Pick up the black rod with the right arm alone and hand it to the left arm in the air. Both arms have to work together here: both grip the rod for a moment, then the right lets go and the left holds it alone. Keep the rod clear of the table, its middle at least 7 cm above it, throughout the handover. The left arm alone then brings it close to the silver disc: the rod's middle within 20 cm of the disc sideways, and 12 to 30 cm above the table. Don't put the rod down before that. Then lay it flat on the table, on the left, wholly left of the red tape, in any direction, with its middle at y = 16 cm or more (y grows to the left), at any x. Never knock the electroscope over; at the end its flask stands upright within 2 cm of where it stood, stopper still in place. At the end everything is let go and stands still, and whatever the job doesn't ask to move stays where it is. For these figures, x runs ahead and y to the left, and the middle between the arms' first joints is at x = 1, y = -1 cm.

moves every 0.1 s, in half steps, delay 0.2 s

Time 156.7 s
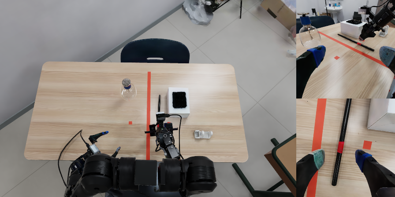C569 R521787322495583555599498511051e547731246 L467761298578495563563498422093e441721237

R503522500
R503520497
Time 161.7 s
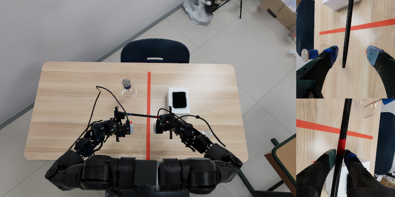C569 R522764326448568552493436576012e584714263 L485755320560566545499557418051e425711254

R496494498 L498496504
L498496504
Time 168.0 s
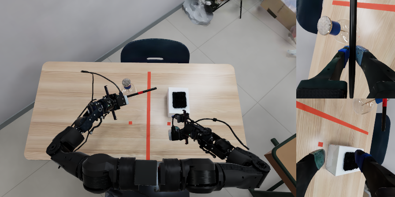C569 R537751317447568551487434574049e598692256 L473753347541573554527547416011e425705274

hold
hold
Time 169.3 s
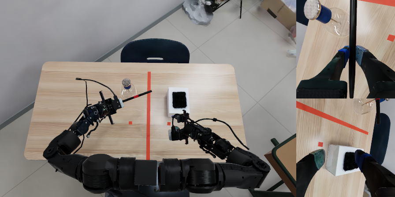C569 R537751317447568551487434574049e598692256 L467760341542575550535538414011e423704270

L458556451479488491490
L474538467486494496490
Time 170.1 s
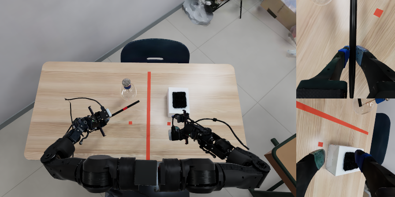C569 R537751317447568551487434574049e598692256 L454777326545580540550514414011e421704265

L467546468485490495490
L485538468488494495490
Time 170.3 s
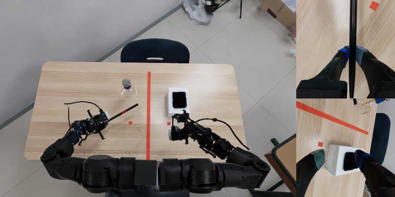C569 R537751317447568551487434574049e598692256 L452780324546580538552510415011e421704265

L496534477492496494490
L497534481493498495490
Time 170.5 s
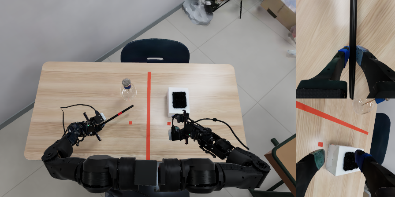C569 R537751317447568551487434574049e598692256 L448784321546581536555505417011e422705265

L498532483493500498490
L501526486495500497490
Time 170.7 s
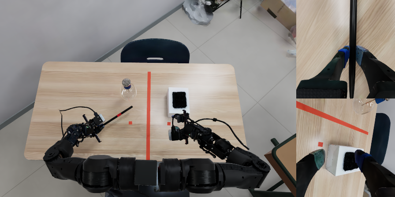C569 R537751317447568551487434574049e598692256 L447786320547581535557503418011e423706265

L502522490
L503516492496500498490e505502515
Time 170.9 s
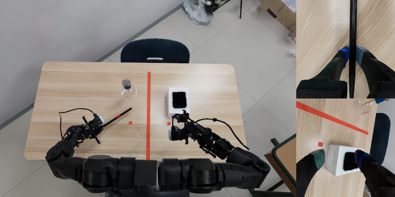C569 R537751317447568551487434574049e598692256 L446790318547582534557501418011e424708266

L506514495e506502516
L503512503
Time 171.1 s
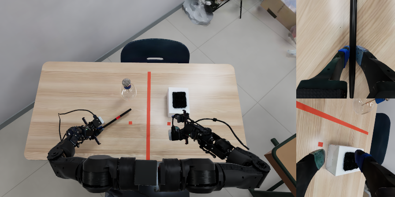C569 R537751317447568551487434574049e598692256 L446791317547582533557500418011e425708266

L504514505
L509516498
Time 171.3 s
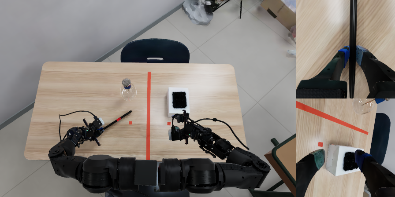C569 R537751317447568551487434574049e598692256 L446793317547582532557499418011e425709267

L509510498
L507504499
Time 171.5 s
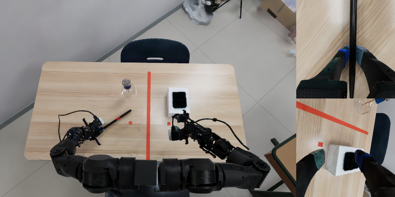C569 R537751317447568551487434574049e598692256 L446794317547582532558499418011e426709268

L504502499
L504502499
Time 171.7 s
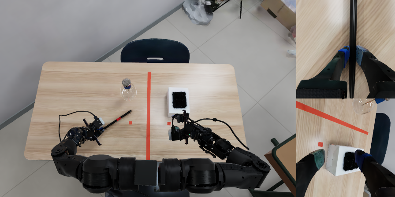C569 R537751317447568551487434574049e598692256 L446794317547582532558499418011e426710268

L504502499
L506502498
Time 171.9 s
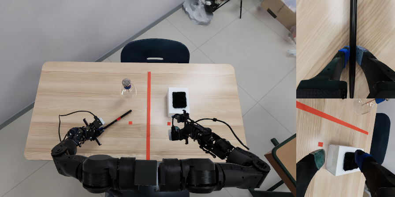C569 R537751317447568551487434574049e598692256 L446794317547582533558499418011e427710269

hold
hold
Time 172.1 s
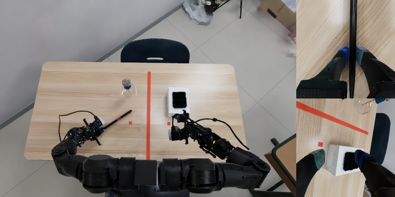C569 R537751317447568551487434574049e598692256 L446795317548582532557499418011e427710269

L502500499500500500525
L500500500500500500525
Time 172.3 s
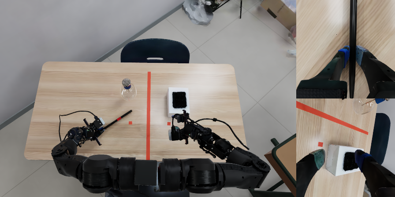C569 R537751317447568551487434574049e598692256 L447795317548582532557499418011e427710269

L499500498500500500519
hold
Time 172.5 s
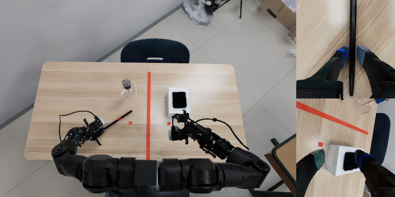C569 R537751317447568551487434574049e598692256 L447795317548582532557499418024e427710269

hold
hold
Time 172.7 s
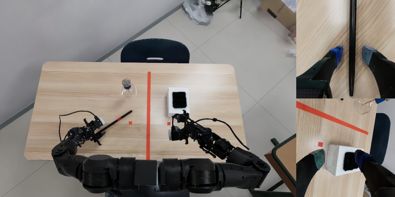C569 R537751317447568551487434574049e598692256 L447795317548582532557499418035e427710269

hold
L495482497
L490464495
L478436490
